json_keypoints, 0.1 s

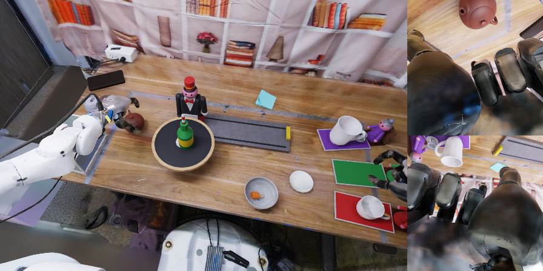R 391 -372 270, 43 64 -63, -90 35 -26, 34, tips 42 -145 239, 44 -188 238, 36 -145 142, 59 -145 137, 72 -151 118. L 527 365 149, 17 -11 -98, 94 32 13, 91, tips -56 123 225, -57 230 221, -21 160 127, 2 159 126, 18 171 111. Camera 30 28 884, 54 9 -84, 16 -99 0
{"right": {"points": [338.7, -448.7, 346.1, 414.9, -380.9, 277.3, 366.3, -362.2, 263.1], "thumb": [42.3, -145.1, 239.1], "index": [43.7, -188.1, 238.2], "middle": [35.8, -145.3, 142.1], "ring": [59.4, -144.6, 136.7], "little": [71.9, -150.8, 118.2]}, "left": {"points": [506.1, 378.9, 266.5, 579.2, 383.1, 156.4, 474.8, 347.8, 141.9], "thumb": [-55.9, 123.4, 225.3], "index": [-57.2, 230.4, 221.4], "middle": [-20.8, 159.7, 126.7], "ring": [1.9, 159.5, 126.4], "little": [18.0, 171.4, 111.2]}}

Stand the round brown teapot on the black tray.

{"right": {"points": [338.7, -448.6, 345.9, 415.7, -381.3, 277.2, 365.6, -361.9, 262.7], "thumb": [42.4, -145.3, 239.0], "index": [43.8, -187.7, 238.1]}, "left": {"points": [550.7, 407.7, 234.5, 623.7, 421.3, 124.4, 515.0, 392.0, 107.6], "thumb": [-55.8, 123.7, 225.4], "index": [-57.1, 230.0, 221.5]}}
